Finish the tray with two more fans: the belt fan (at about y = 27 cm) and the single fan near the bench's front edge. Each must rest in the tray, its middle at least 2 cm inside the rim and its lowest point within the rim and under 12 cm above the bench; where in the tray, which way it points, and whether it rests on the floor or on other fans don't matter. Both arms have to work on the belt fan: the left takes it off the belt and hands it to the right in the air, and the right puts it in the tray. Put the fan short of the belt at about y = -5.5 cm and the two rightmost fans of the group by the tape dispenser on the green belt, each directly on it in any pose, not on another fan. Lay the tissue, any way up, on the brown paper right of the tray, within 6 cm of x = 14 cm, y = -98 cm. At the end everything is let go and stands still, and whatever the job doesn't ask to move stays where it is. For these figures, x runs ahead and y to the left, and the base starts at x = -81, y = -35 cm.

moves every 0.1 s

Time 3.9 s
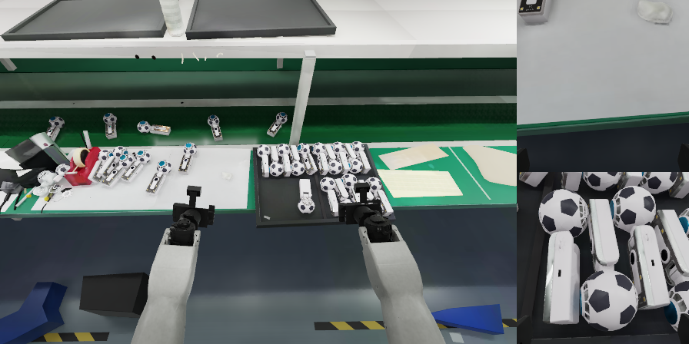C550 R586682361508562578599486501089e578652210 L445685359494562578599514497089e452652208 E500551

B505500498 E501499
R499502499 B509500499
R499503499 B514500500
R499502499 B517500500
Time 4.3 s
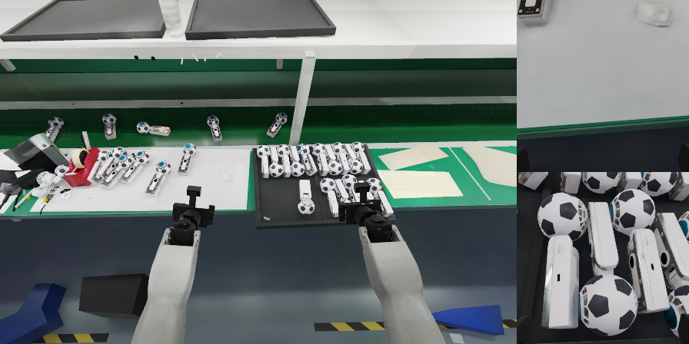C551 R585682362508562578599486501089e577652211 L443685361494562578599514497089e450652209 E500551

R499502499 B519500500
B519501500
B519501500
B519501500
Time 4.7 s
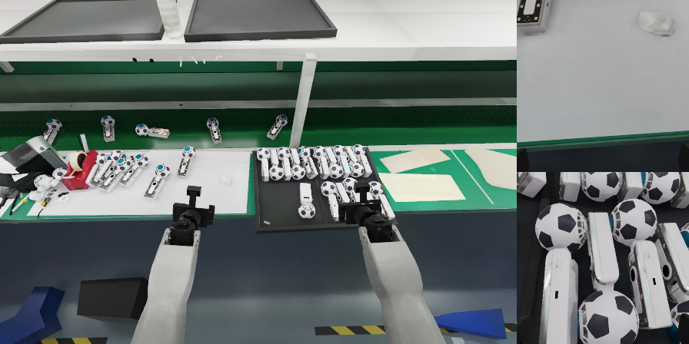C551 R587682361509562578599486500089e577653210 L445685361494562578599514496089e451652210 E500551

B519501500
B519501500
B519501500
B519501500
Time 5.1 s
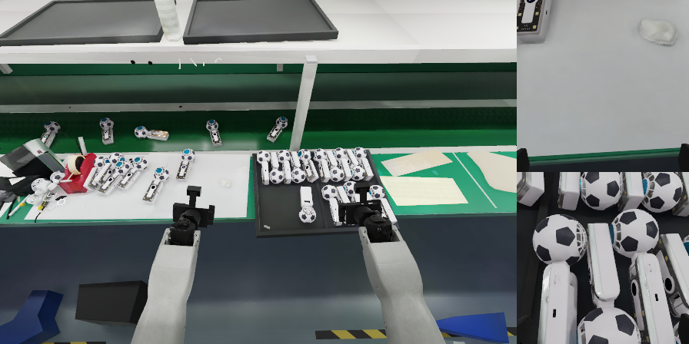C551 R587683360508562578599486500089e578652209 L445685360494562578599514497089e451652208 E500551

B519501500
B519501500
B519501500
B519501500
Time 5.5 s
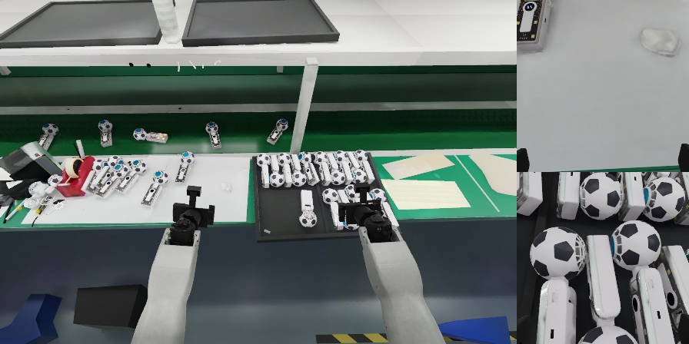C550 R589684362509562578599486499089e579654211 L447687363495562578599514496089e452654211 E500551

B519501500
B519501500
B519501500
B519501500
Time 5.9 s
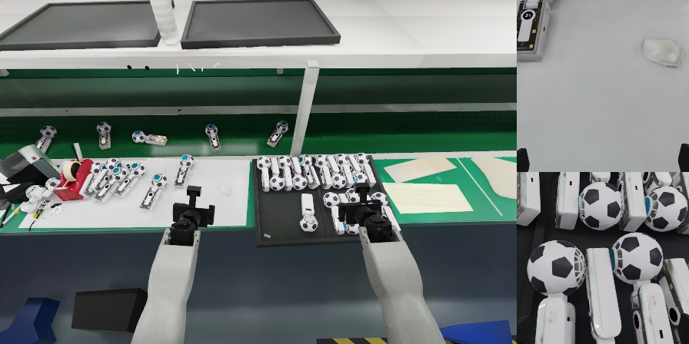C551 R585683363508562578599486500089e576653212 L443686362494562578599514497089e450653210 E500551

B519501500
B515501500
B510501500
B505501500
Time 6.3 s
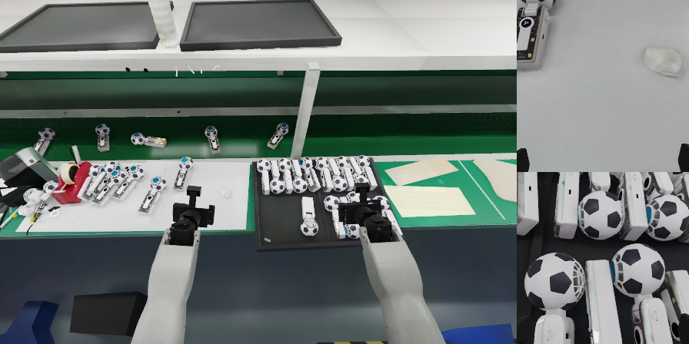C551 R586683361508562578599486501089e577653210 L444686360494562578599514497089e451653209 E500551

hold
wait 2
R501499495 L489501501499501499500
R502499490500501501500 L478503502
R502499482500502502500 L465505503499502499500
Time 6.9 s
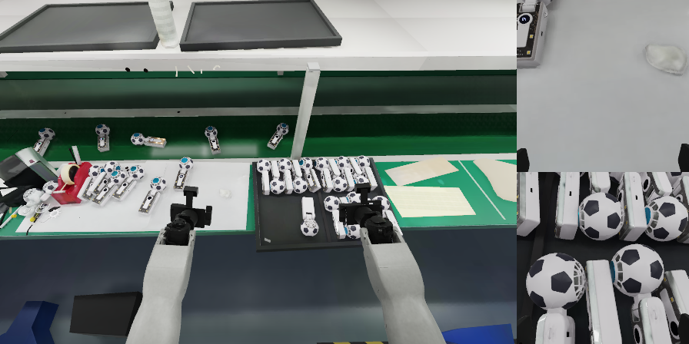C551 R586682359508562578599487500089e577653208 L440687360497563578599511495089e448653209 E500551

R503501477499503503500 L460505504498502499500
R501502475499502503500 L461504504498503499500
R501501476499502503500 L462503505499503499500
R503500476500502502500 L462504505499503499500
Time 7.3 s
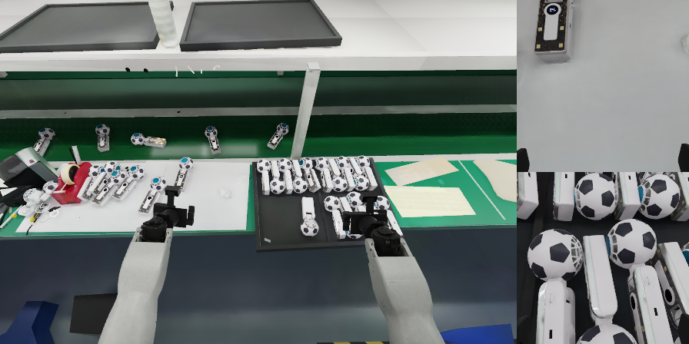C551 R587682351508562578599490497089e576653200 L426690361502565576599508491089e437651212 E500551

R503500476500503502500 L461505504498502499500
R502500476499503503500 L461504504498502499500
R501500477499502503500 L461503505498503499500
R502499477500502503500 L461503505498503499500
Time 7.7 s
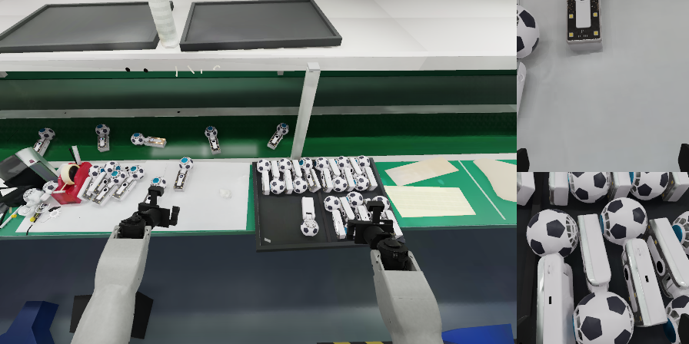C551 R588682342509563577600493494089e573652192 L412693362507568573599505486089e427648215 E500551

R503500477500502502500 L460503505499502499500
R503501476500502502500 L460502505499502499500
R502500476500502503500 L462504504498503499500
R502499485 L475501503
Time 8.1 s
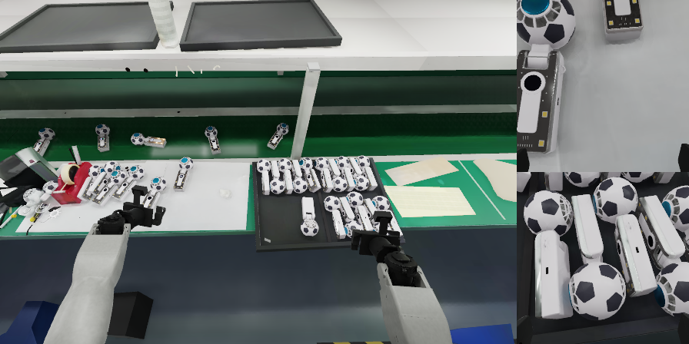C551 R590682333509563577600496491089e572650184 L398695363511569571598503483089e418644220 E500551

R501499487500502502500 L476499504500501500500
R500499488e503496487 L479500504500502499500
R501497487500502502500e505496486 L478503503498501499500
R502500490 L483500502
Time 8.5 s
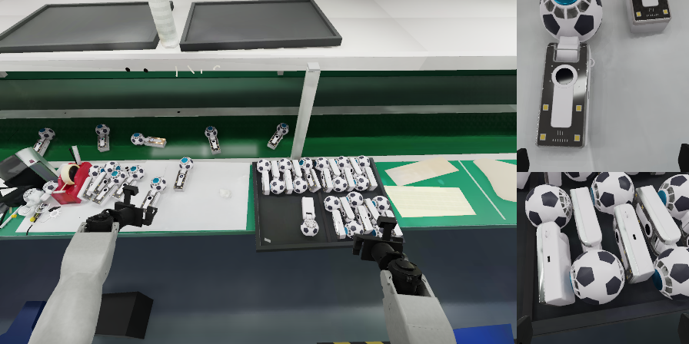C551 R590682329509564577599499489089e572649180 L390696364512570570598502481089e413642222 E500551

R502500492 L487497504500501500500
R501499493 L489499503
R501498493 L488501502
R501500493 L489500502500501499500
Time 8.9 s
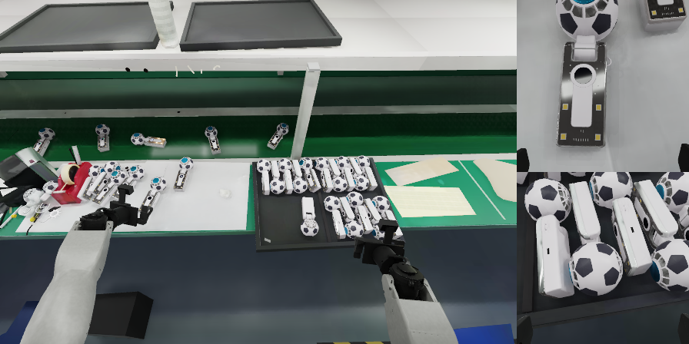C551 R590682327509564576599499489089e572649178 L386696365514571569598501480089e411640224 E500551

R502501493500501501500 L491499502
R502499495 L490499502
R501498495e506498494 L491499502
R500498495e507497494 L492500502499501500500
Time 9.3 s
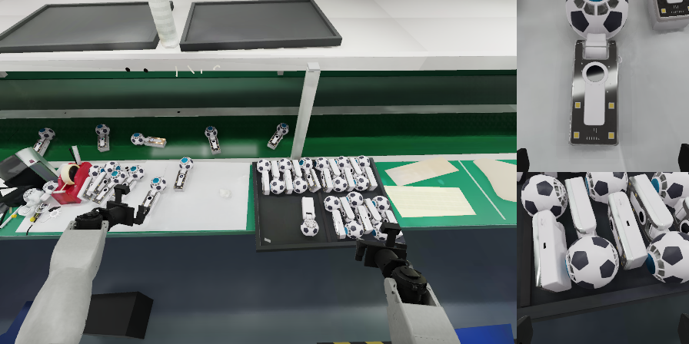C551 R591682325510564576599500487089e572648176 L383697365515571569598500479089e409639226 E500551

R500499496 L494499502
L496497502
L499498501
L500499501
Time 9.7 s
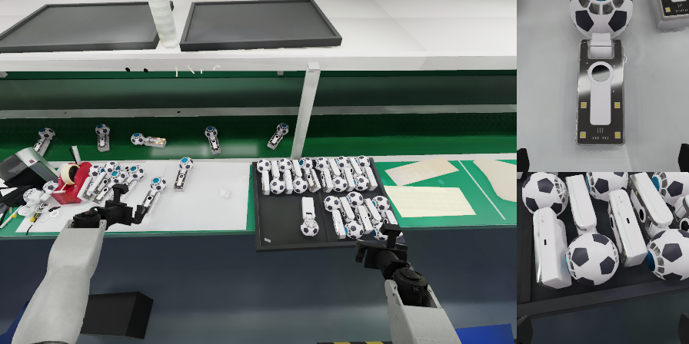C551 R591682324509564576599500488089e573647175 L382697365515571569598500478089e408638227 E500551

hold
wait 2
L501507510501500500495
L502515519501500500495
L503518525500500500490
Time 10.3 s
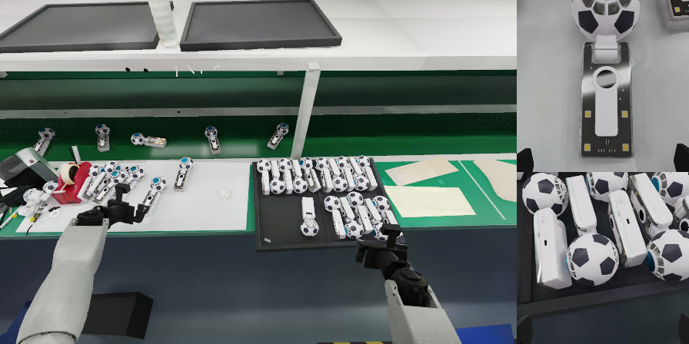C551 R591681324509564576599500488089e573647175 L382701369515571569598500478082e409638232 E500551

L506518527500500499490
L506518526501500499490
L505519524501500500490
L505516520500500500490
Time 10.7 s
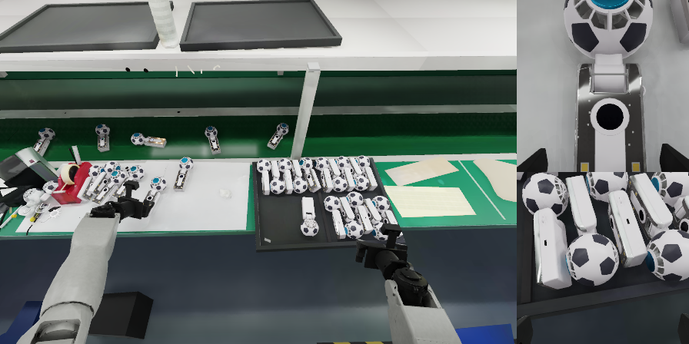C551 R591681324509564576599500488089e573647175 L383709378516571569597500478065e413636244 E500551

L505513517500499499490
L503507512501499499490
L503505508500500500490
L503504504500500501490
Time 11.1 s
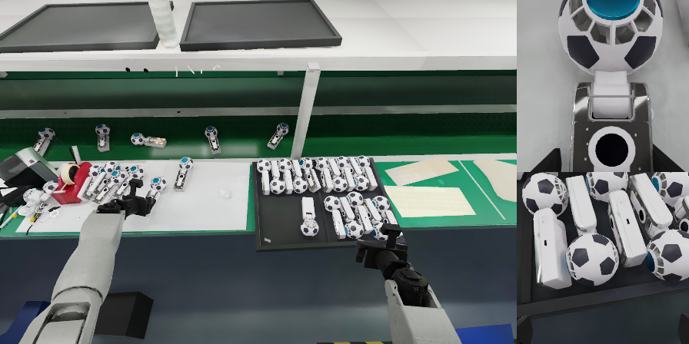C551 R591681324509564576599500488089e573647175 L384712382516571569598500478049e415635251 E500551

L502503502500500500490
L502500501500500500490
L501500500500500500490
L501489500500500500490
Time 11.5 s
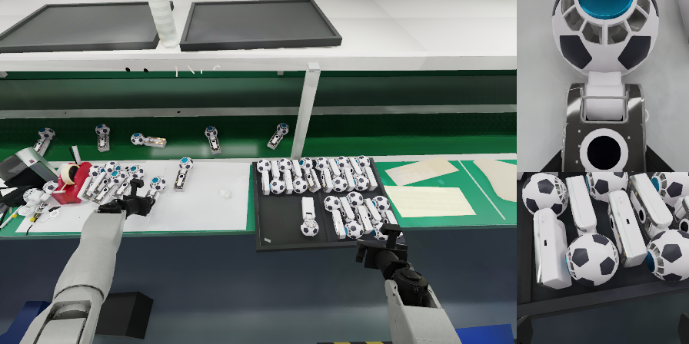C551 R591681324509564576599500488089e573647175 L385712383515571569598500478042e416635251 E500551

L501478500500500500495
L504467500501500500495
L504464498501500500495
L515471496501500500505
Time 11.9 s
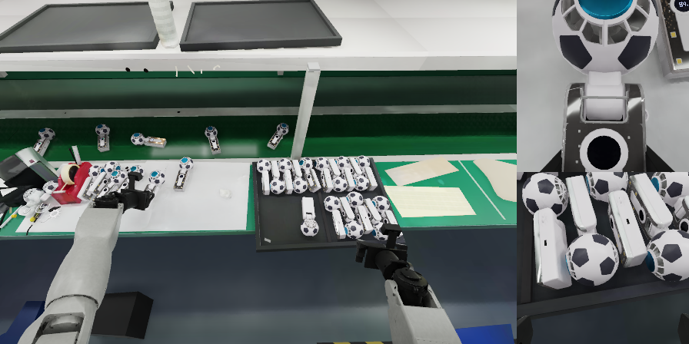C551 R591681324509564576599500488089e573647175 L387700383515571569598500478042e414637245 E500551

L526481494
L535492492
L541500491
L542503491
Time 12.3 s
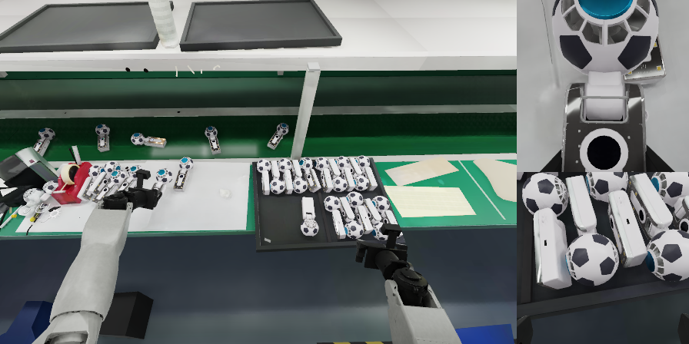C551 R591681324509564576599500488089e573647175 L399696380515571569598500479042e418640238 E500551

L541502492
L540500493
L540500493500499500500
L540500493
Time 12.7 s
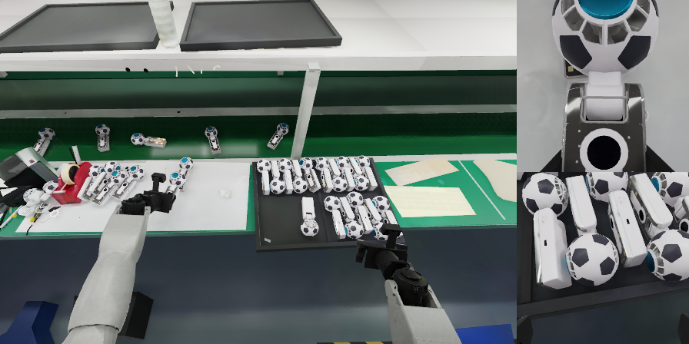C551 R591681324509564576599500488089e573647175 L413696377514571569598500480042e424645233 E500551

L541499493
L540499493
L539501492
L539500493
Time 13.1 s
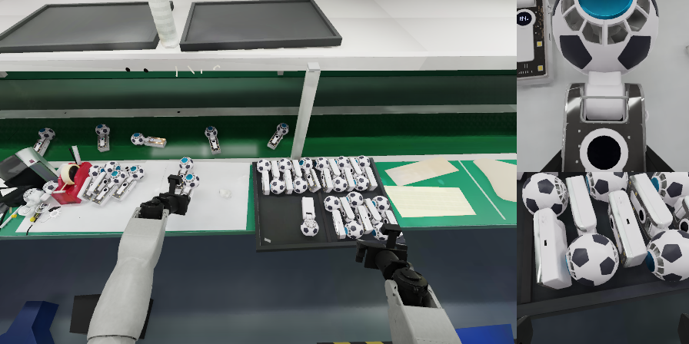C551 R591681324509564576599500488089e573647175 L428696374514571569598500480042e432648229 E500551

L540500492
L540499493
L539499493
L539499493501499499500
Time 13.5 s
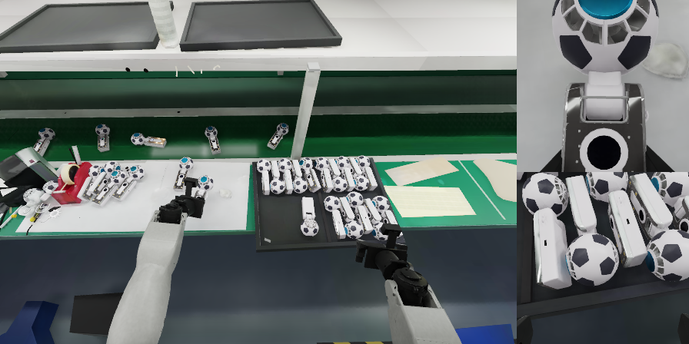C551 R591681324509564576599500488089e573647175 L443696372514571569598500480042e440650226 E500551

L539499493
L541500492
L540499492
L538498493
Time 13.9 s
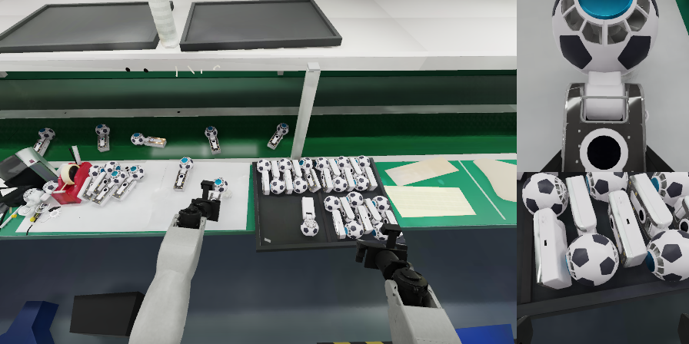C551 R591681324509564576599500488089e573647175 L458697369514571569598500481042e449652223 E500551

L538498493
L539498493500499499500
L540499492
L540498493
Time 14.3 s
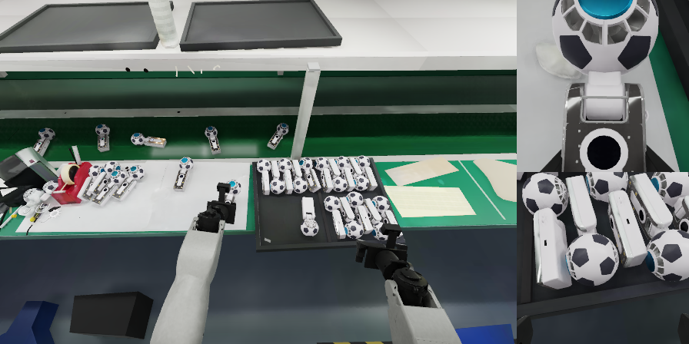C551 R591681324509564576599500488089e573647175 L472697366513571569598500482042e458653220 E500551

L540498493
L539498493
L539498493
L539498493500499500500e516499495
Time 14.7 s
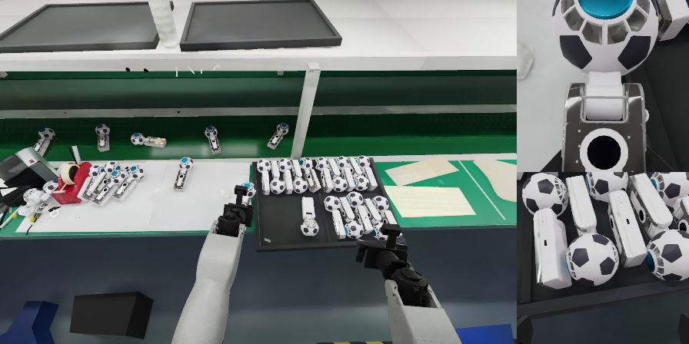C551 R591681324509564576599500488089e573647175 L487697363512571569598501482042e467653218 E500551

L538498493e514499496
L538498493
L536498494
L538499493
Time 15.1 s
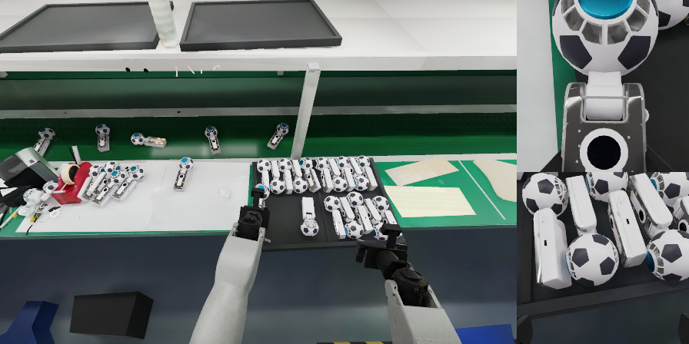C551 R591681324509564576599500488089e573647175 L501697361511571569598501483042e473653217 E500551

L541499493e513498498
L539499493501499499500e509499499
Re499500501 L523499496e499500501
L518497499
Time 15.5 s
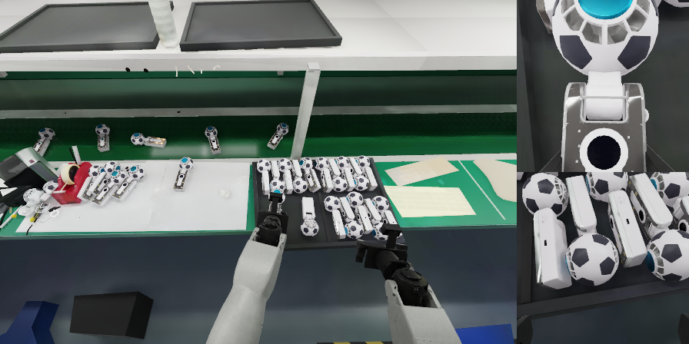C551 R591681324509564576599500488089e573647175 L514698357512572569599500483042e476652216 E500551

Re499500501 L511496502e497500505
L521498499
Re499500501 L518498500e496500506
Re500500501 L504498502e489501507
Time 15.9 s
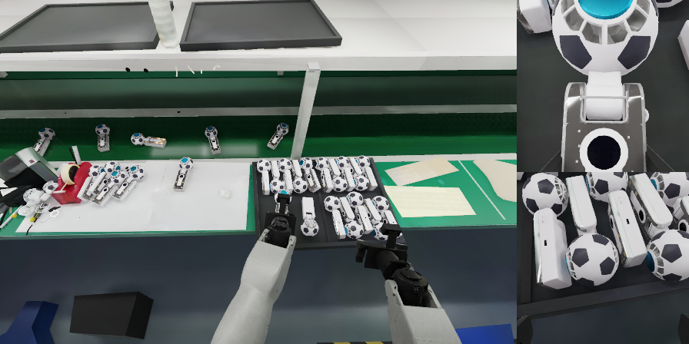C551 R591681324509564576599500488089e573647175 L522698356512572569599499483042e477652217 E500551

L514498501
L507498502
L515507499
L519512498e497500508
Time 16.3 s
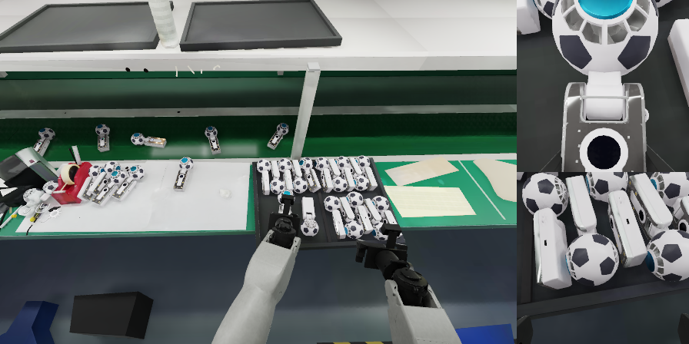C551 R591681324509564576599500488089e573647175 L525700355511571570599500484042e476652218 E500551

L517515498e493500510
L507507501
L494505506
L497507505
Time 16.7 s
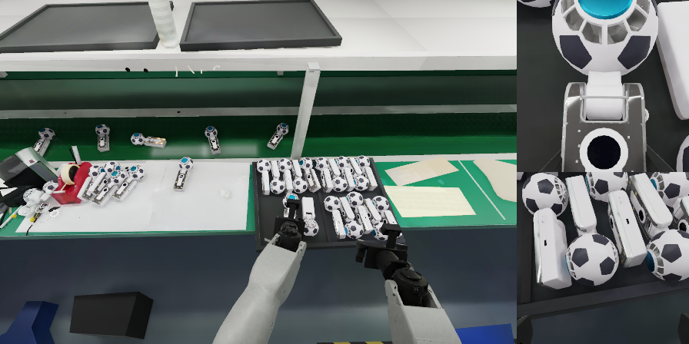C551 R591681324509564576599500488089e573647175 L529704355512571569599500483042e474652220 E500551

L500509502e490500508
L500507501e488500508
L498505504
L495504506
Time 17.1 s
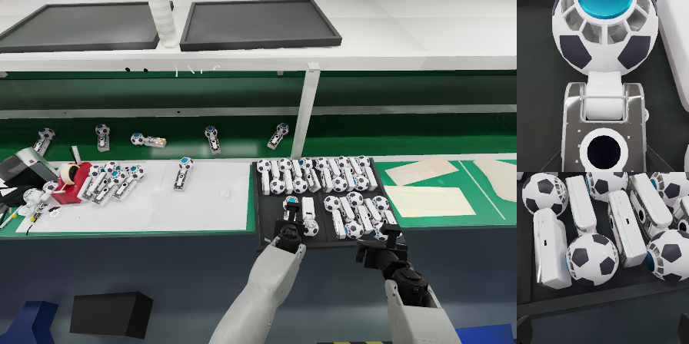C551 R591681324509564576599500488089e573647175 L529708354512571569599500483042e472652222 E500551

L499505503
L500505502
L500502502e492500507
Le492500506
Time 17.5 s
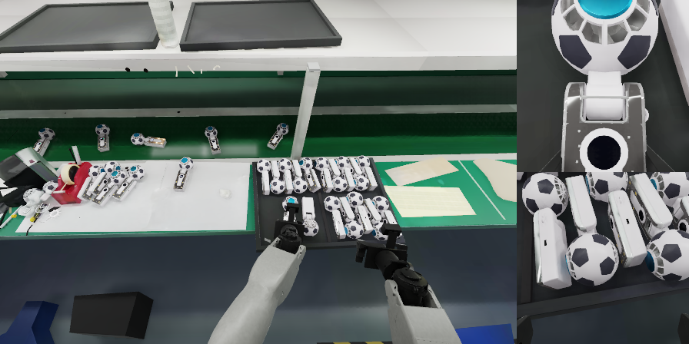C551 R591681324509564576599500488089e573647175 L530710355512571570599500483042e471652223 E500551

L498499502
L497500502
L498500502
L498500502
L498500501
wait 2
L499500500500499500538
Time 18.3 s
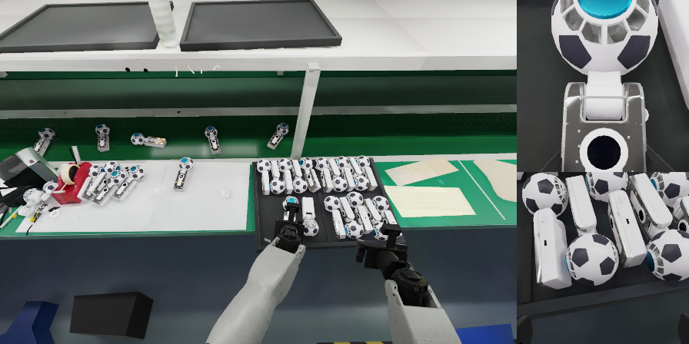C551 R591681324509564576599500488089e573647175 L529710355512571570599500483048e470652224 E500551

L499500500500499500538
L501500499500500500526
L503500498500500499506
L502500499
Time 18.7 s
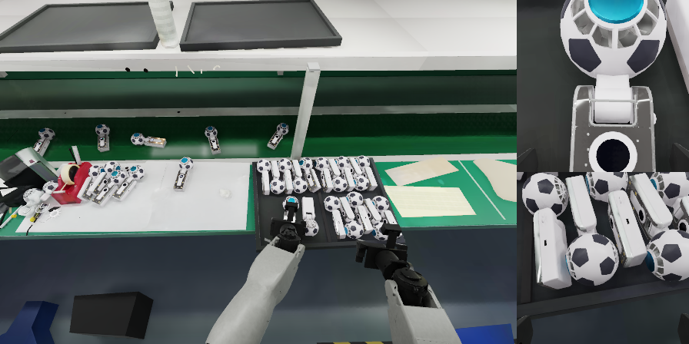C551 R591681324509564576599500488089e573647175 L528710356511570570599500484079e470652224 E500551

hold
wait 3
L499491493
L498483487
L498475481
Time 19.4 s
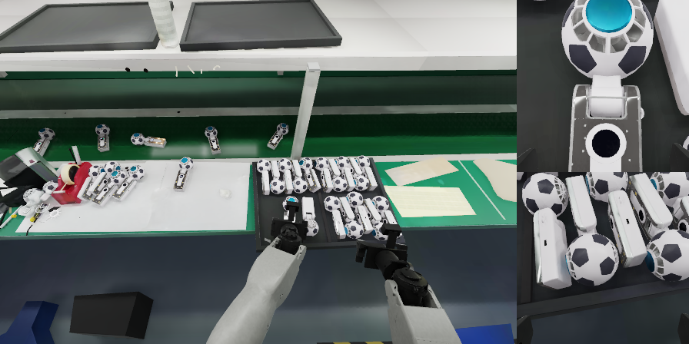C551 R591681324509564576599500488089e573647175 L529704353512570571599499484079e469653221 E500551

L495475478
L490474480499502500500e480502484
L486475482498503501500e475502488
L473480492498505502500
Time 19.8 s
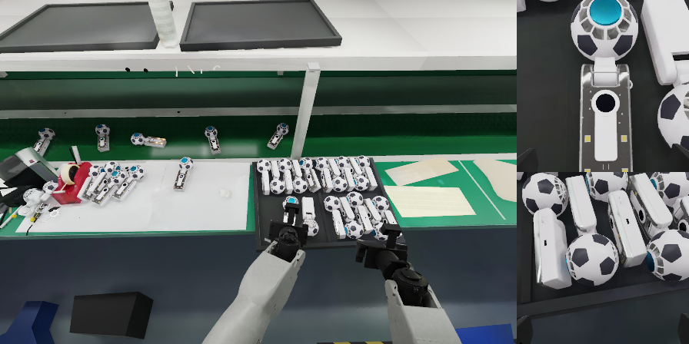C551 R591681324509564576599500488089e573647175 L526694345514571569598499481079e462653215 E500551

L466484500499506501500
L463492507498507501500
L461497511498508502500
L462497515499508502500e450492523
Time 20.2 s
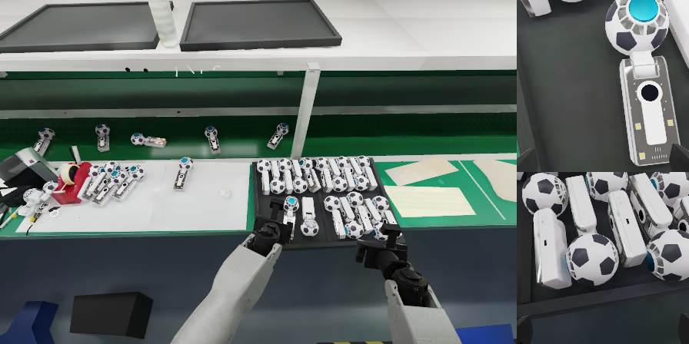C551 R591681324509564576599500488089e573647175 L513692347522574564596498471079e447652218 E500551

L461495517499508503500e448489525
L460496517499509503500
L460497518499508503500
L461498516499507503500
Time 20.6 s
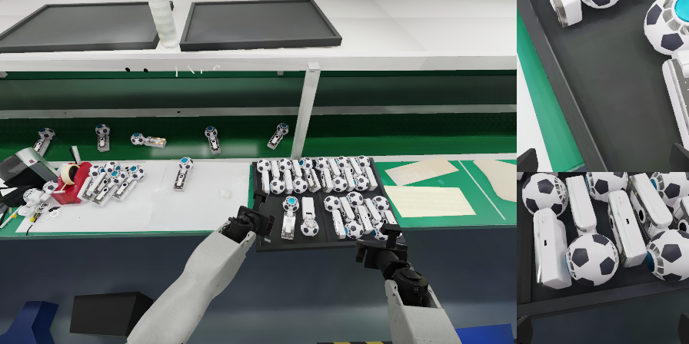C551 R591681324509564576599500488089e573647175 L500691353528575560591499459079e429647227 E500551

L462499515498508503500e454479524
L462499514498508502500e453476525
L458497518499508502500
L454495521500507504500
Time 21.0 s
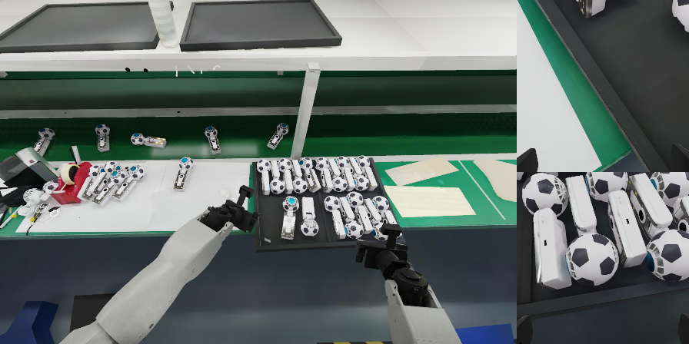C551 R591681324509564576599500488089e573647175 L487691357534577553586498448079e414639235 E500551

L459496519499507503500
L463497516499508503500
L461497517499507503500e468471522
L460496518499507503500e469470522
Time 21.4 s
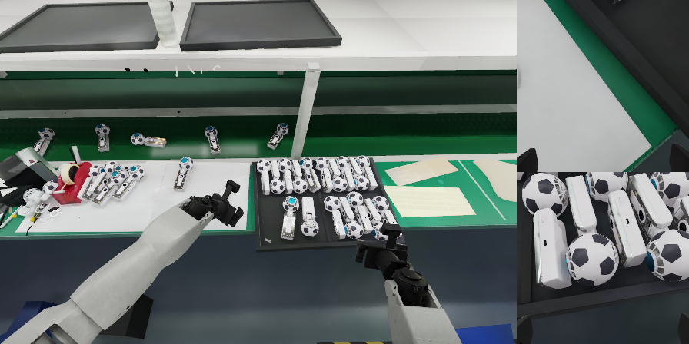C551 R591681324509564576599500488089e573647175 L475692361539580546579498438079e402630242 E500551

L457494520500507503500
L456492522501507503500
L461495518499507503500
L462497517499507503500
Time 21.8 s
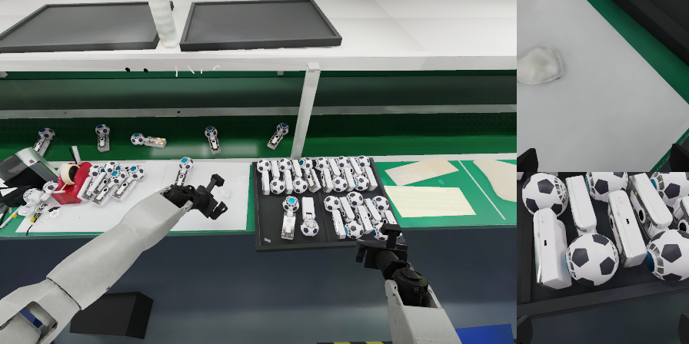C551 R591681324509564576599500488089e573647175 L461692367542582540571498430079e394621249 E500551

L462495518500507502500
L461494519500507502500
L460495519500507503500
L461494518500507503500
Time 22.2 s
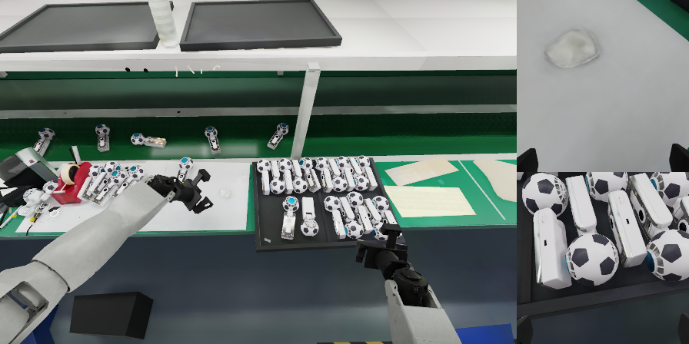C551 R591681324509564576599500488089e573647175 L448691372545583534562498422079e391615255 E500551

L463494518500507503500
L466495517500506503500
L470495515500505502500
L477495512500505501500
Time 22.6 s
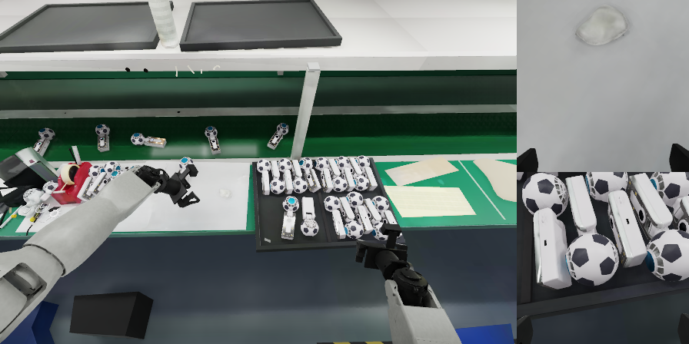C551 R591681324509564576599500488089e573647175 L436691377545584529555499416079e390610260 E500551

L486497508
L489497507500502501500
L491498505
L489498506500502501500
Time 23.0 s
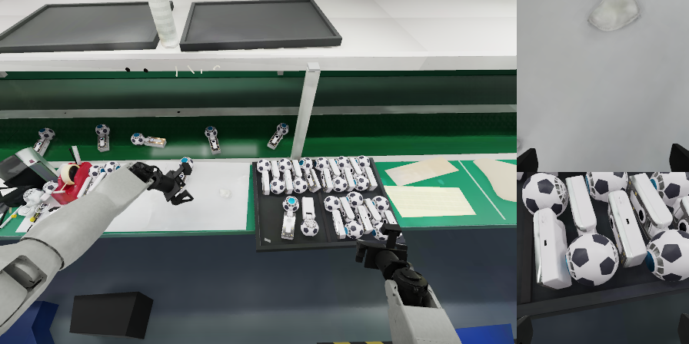C551 R591681324509564576599500488089e573647175 L430690378545585527552499415079e391609262 E500551

L492498506
L493498506500502501500
L495498505
L495498505500502501500
